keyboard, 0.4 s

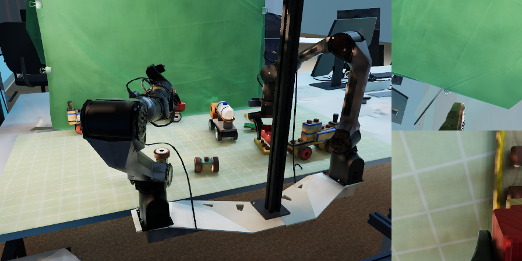R 258 426 1069, 0 100 -2, 99 1 14, 52. L -94 205 960, 5 -15 99, -40 -91 -12, 72. Camera 499, 0 36 93, 100 0 0

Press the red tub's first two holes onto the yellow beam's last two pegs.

R> f9 x12 L> a1
